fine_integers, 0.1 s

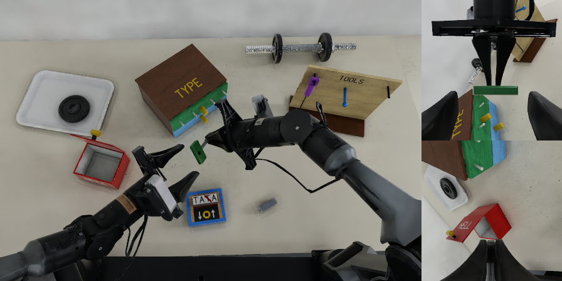R 277 -22 212, 23 69 -68, -65 -41 -64, 7. L 207 40 247, 67 -71 -22, -65 -41 -64, 63. Camera -1 -4 865, 38 -2 -92, -3 -100 1
27674,-2159,21206,-21249,9364,938,720,20683,4029,24746,17285,-16670,19208,6283

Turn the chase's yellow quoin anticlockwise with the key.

27688,-2176,21211,-21240,9381,939,0,20708,3769,24550,17208,-16751,19231,6400
